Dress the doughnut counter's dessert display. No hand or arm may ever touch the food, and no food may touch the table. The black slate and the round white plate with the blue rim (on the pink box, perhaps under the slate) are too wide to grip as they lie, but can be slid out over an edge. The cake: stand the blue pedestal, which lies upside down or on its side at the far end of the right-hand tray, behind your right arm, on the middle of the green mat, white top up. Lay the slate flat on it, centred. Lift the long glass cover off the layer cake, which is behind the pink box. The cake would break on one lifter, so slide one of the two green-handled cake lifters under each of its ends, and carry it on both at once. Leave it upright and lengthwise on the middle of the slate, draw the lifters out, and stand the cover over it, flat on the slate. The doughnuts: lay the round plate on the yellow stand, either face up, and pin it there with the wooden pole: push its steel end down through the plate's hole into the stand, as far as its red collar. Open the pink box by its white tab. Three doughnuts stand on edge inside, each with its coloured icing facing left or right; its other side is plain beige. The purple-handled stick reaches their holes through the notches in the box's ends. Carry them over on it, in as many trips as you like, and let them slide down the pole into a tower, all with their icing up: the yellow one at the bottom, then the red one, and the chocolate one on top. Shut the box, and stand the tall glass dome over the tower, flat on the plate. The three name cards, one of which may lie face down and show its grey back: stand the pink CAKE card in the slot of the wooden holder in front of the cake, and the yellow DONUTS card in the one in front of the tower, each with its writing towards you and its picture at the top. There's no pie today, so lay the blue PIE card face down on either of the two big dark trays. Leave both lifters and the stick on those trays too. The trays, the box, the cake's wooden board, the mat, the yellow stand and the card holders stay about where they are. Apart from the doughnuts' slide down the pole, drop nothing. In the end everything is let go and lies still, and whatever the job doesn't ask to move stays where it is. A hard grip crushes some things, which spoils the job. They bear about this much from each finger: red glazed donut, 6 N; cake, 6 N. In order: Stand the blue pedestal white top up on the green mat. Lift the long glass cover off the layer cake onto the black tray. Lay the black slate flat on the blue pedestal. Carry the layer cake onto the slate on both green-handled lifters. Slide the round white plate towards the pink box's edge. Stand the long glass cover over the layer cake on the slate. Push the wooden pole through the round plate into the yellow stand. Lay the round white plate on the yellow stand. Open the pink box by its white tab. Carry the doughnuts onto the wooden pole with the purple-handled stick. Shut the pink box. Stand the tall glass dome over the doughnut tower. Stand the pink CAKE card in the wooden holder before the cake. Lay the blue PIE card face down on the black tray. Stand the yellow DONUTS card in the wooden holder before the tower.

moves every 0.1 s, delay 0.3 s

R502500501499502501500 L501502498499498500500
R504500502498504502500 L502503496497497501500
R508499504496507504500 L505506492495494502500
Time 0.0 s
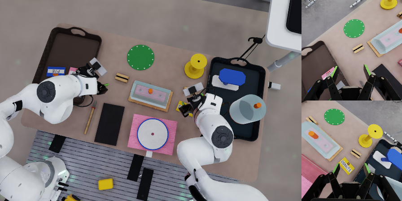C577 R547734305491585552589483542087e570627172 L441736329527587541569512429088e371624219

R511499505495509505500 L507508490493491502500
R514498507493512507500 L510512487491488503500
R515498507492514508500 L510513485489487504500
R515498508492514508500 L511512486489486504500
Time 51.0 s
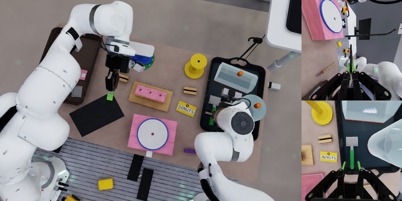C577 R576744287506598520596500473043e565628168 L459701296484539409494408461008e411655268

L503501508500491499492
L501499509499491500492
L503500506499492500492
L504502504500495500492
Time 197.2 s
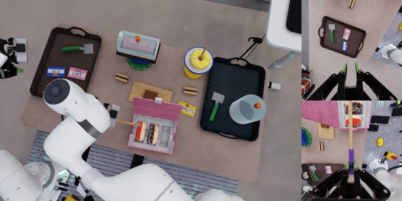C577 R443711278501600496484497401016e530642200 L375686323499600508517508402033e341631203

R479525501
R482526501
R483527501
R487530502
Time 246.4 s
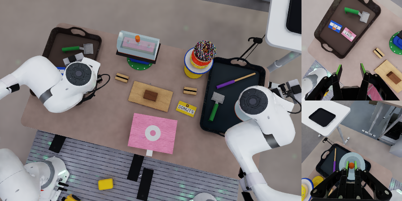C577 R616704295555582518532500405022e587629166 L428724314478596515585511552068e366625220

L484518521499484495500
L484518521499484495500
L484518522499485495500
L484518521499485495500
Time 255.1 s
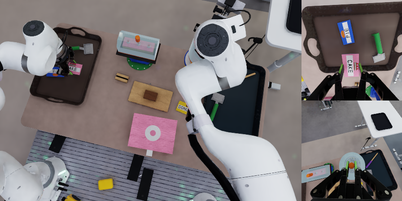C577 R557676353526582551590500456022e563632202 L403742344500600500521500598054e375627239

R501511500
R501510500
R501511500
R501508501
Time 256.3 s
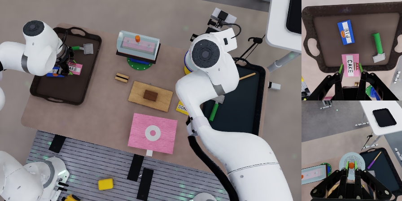C577 R557691353525582552590500456022e564632202 L403742344500600500521500598054e375627239

R501502501
R501502501
R501502501
R501502501
R500502501
R500502501
R500502500500500500523
R500502500500500500523
R500502500500500500523
R500499500500500500515
R499492497500500500506
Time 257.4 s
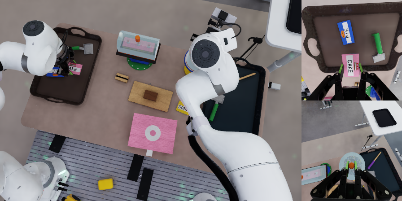C577 R558692353526582552590500456026e563632202 L403742344500600500521500598054e375627239

R497487494
R494474488
R493465485
R493460484
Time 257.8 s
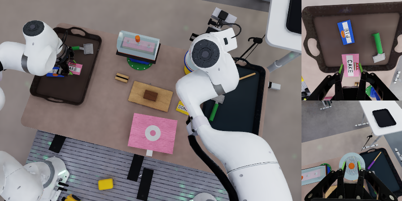C577 R558692353526581552590500456045e563632203 L403742344500600500521500598054e375627239

R494462486
R495474491
R497483494
R499494497
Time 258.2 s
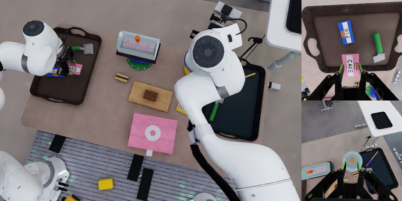C577 R555676348525581552590500456045e566630197 L403742344500600500521500598054e375627239

R499498498
R499500498
hold
hold
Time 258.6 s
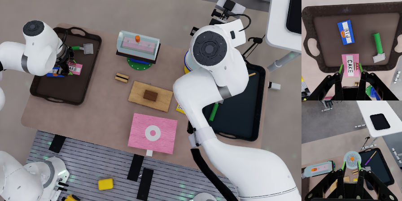C577 R554670346526581552590500456045e567630196 L403742344500600500521500598054e375627238

hold
R496501497499498501500 L503494498
R492503497498497503500 L506489497501500498490
R485505495497493505500 L512478495502501497490
R481506494496490506500 L514472492503501496490
R486505494497493505500 L512479493502500497490
R487505495497494505500 L511481494503500497490
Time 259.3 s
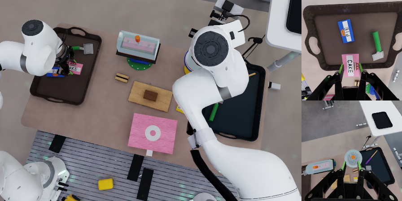C577 R551671345522583551591501459045e567630195 L405738343501600501521499598054e374626236

R483506494497492506500 L513478495503501497490
R478506493496490507500 L518469492504501496490
R488503495498494504500 L510480493502501498490
R488504496497493504495 L509484495502501498490
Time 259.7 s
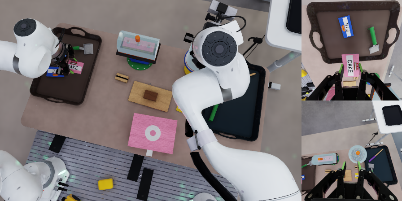C577 R546673342512586549595505468045e568629194 L409730341505600505522494597054e370625231

R483506494496491506495 L515479495503501497490
R478507492495490508500 L520468492504501495490
R477508492495488507500 L520471489504501495490
R474509491495487508500 L522478490505501494490
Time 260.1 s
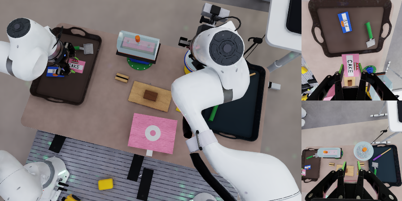C577 R538675339498589545597512481041e568629194 L415719338510599510523488597054e365625224

R481506495496491507500 L519487492504501496490
R480506494496490507500 L519492490504501495490
R473508491494487508500 L524495490506501494490
R468510490493485510495 L532497486507501492490
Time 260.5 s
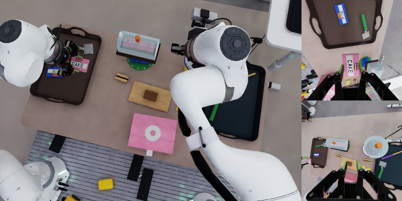C577 R528678335481591536597522496040e568629194 L424707335518597516524480595054e360625218

R470509492494485510495 L531500485507501492490
R470509491494485511494 L529501487506502492490
R470509490494485510500 L530501487507502493490
R470509491493485510500 L530500487507501493490
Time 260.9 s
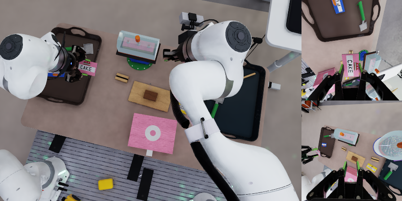C577 R516682330464591523593534512036e565630197 L435705330526593524523470593054e357626213

R470508491493485510500 L530501487507501492490
R470508491494485510500 L529501486506502492490
R470508491494485510500 L529500486507502492490
R472508492494486509495 L528499488506501493490
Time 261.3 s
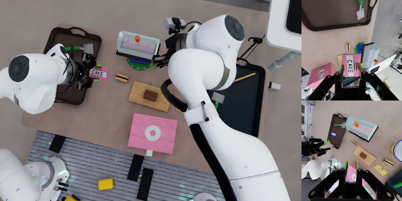C577 R503686325448585503582549528032e561633203 L448705324537587532522459588054e355626211

R478506495495489507495 L523501490505501494490
R483504496496491506500 L517501493504501496490
R490501497498495504500 L510501497503500498490
R493502499499496503500 L508500497502500498490
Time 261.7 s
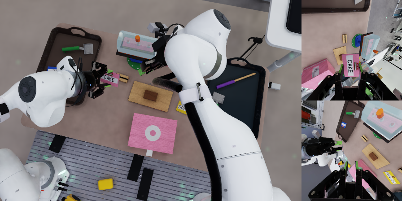C577 R492690320439578485569561538031e556637211 L458704319546581538519449584054e354626210

R491502498499496503500 L508500498502500498490
R489503498498496503500 L510501497502500497490
R493503500498496503500 L509501498
R495502499498496503500 L507501499502500498490
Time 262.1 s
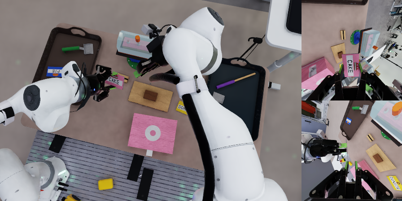C577 R486691318436573476560568542027e554640216 L464704317550576541518445581054e355626210

R496500500 L505500499
R495501501499498501500 L505501498
R494501499499497502500 L506500498501500499490
R495502500499497502500 L506500499502500498490
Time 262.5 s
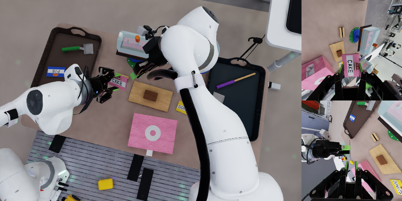C577 R483692317435569470555571544027e553642219 L467704315552574543517442580054e356626211

R497502501 L504501500
L501502501
hold
hold
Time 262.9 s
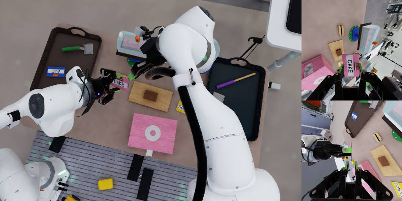C577 R481693316434568467552572545027e552644221 L469704314553572544516441579054e357626211

hold
hold
hold
hold
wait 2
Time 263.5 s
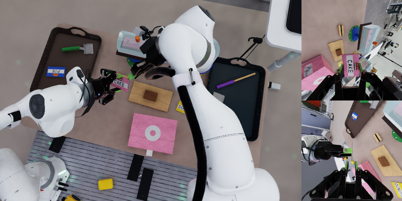C577 R481693316434568467552573545027e552644221 L469705314553572544516441579054e357626211

R498502500
R496504499
R492507498499501500500
R490510497
R489511496
R491510496
R493508496
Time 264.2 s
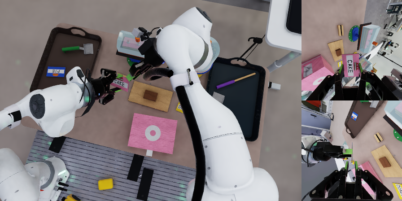C577 R479695316434567466552573544027e552644221 L469705315553572544516440579054e357626211

R496504497
R496503497
R496503497
R495505496
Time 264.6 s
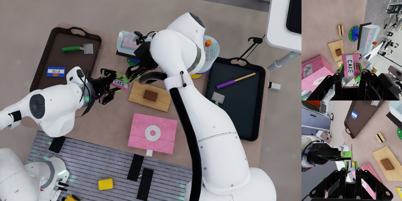C577 R476698314434567466553573543027e550644221 L469705315553572544516440579054e357626211

R496504497
R497503498
R498503498
R499502498
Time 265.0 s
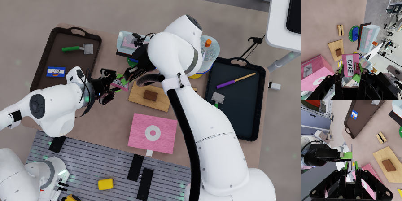C577 R474700313434567466553573543027e550644220 L469705315553572544516440579054e357626211

hold
R500499499500500500472
R500500499500500500472
R500501499500500500476
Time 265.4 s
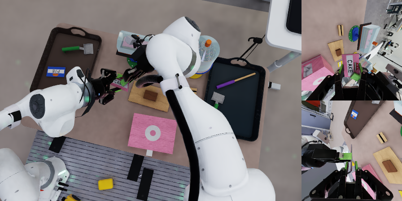C577 R473701313434567466553573543027e550644220 L469705315553572544516440579054e357626211

R500500500500500500485
R500500500500500500495
hold
hold
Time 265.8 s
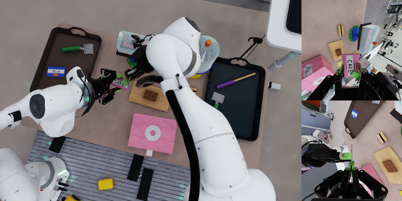C577 R473701313434567466553573543005e550644220 L469705315553572544516440579054e357626211

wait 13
L500500500500500500519
L500500500500500500519
L500500500500500500519
L500500500500501500512
L499497498
